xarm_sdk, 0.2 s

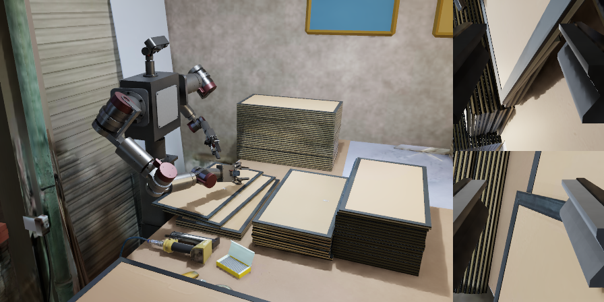R 390 122 125, 39 87 -30, 16 -38 -91, 38. L 132 405 100, 60 -73 -34, -22 26 -94, 38. Camera 935 -1678 932, -32 88 -34, 94 34 0
right.set_servo_cartesian([390.0, 121.5, 125.4, -108.0, -17.0, -18.7])
right.set_gripper_position(396)
left.set_servo_cartesian([131.7, 405.3, 99.8, -109.8, -0.2, -140.5])
left.set_gripper_position(392)

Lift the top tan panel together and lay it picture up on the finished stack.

right.set_servo_cartesian([383.9, 122.2, 131.5, -106.0, -19.9, -19.3])
right.set_gripper_position(392)
left.set_servo_cartesian([131.6, 405.1, 99.7, -109.8, -0.3, -140.5])
left.set_gripper_position(391)
